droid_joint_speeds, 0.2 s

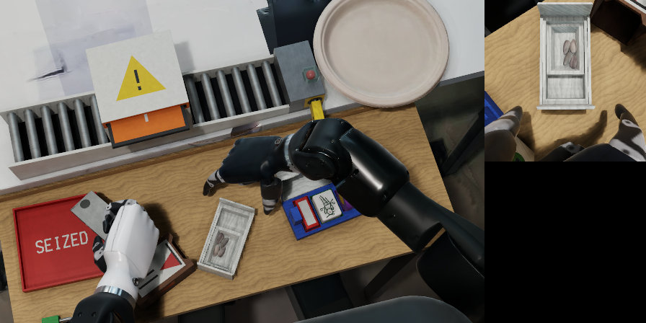R joints -52 -12 35 35 -35 -18 46, 426 31 -14, -37 21 -90, 48 88 1, 85, tips -21 62 178, -19 163 183, -23 86 125, -40 84 125, -57 84 117. L joints -46 51 -80 -23 94 15 -46, 416 220 24, 47 41 -78, 59 -80 -7, 44, tips 21 90 170, 22 156 175, 26 105 118, 46 107 114, 62 108 107. Camera 123 74 1121, 31 -5 -95, -17 -99 0

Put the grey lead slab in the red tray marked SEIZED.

[-0.06, -0.12, 0.41, -0.09, 0.28, 0.21, -0.20, 0.09, 0.000, 0.000, 0.000, 0.000, 0.000, 0.000, 0.000, 0.000, 0.000, 0.000, 0.000, 0.000, 0.000, 0.000, 0.000, 0.41, -0.36, 0.66, 0.21, 0.40, -0.20, -0.61, 1.00, 0.000, 0.000, 0.000, 0.000, 0.000, 0.000, 0.000, 0.000, 0.000, 0.000, 0.000, 0.000, 0.000, 0.000, 0.000]
